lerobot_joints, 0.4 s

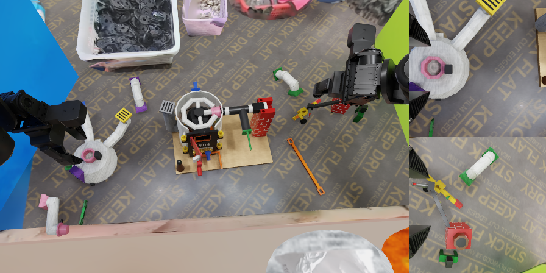R joints -96 -50 90 -68 -140 56 -55, 603 -344 160, 38 -8 -92, -17 -99 2, 63. L joints -106 69 -111 -99 24 26 -70, 463 335 109, 0 -26 -97, -100 -3 1, 61. Camera 146 3 873, 42 0 -91, 0 -100 0
{"right_j1.pos": -96.4, "right_j2.pos": -49.5, "right_j3.pos": 90.4, "right_j4.pos": -68.0, "right_j5.pos": -140.4, "right_j6.pos": 56.4, "right_j7.pos": -55.1, "right_grip.pos": 66, "left_j1.pos": -105.8, "left_j2.pos": 69.0, "left_j3.pos": -111.2, "left_j4.pos": -99.3, "left_j5.pos": 24.5, "left_j6.pos": 26.5, "left_j7.pos": -69.8, "left_grip.pos": 64}

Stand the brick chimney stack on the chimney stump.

{"right_j1.pos": -91.5, "right_j2.pos": -52.2, "right_j3.pos": 86.0, "right_j4.pos": -67.1, "right_j5.pos": -130.9, "right_j6.pos": 53.9, "right_j7.pos": -48.9, "right_grip.pos": 68, "left_j1.pos": -105.8, "left_j2.pos": 69.0, "left_j3.pos": -111.2, "left_j4.pos": -99.3, "left_j5.pos": 24.5, "left_j6.pos": 26.5, "left_j7.pos": -69.8, "left_grip.pos": 65}
